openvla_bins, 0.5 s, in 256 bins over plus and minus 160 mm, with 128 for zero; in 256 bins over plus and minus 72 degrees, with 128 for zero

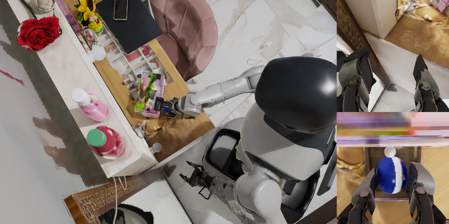R -2 -17 1507, -49 10 87, 16 -96 20, 44. L 79 273 1369, -83 -37 42, 48 -86 18, 57. Camera 1508, 0 -21 -98

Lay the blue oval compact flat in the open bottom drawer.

128 129 135 128 128 128 0 128 128 128 128 128 128 124
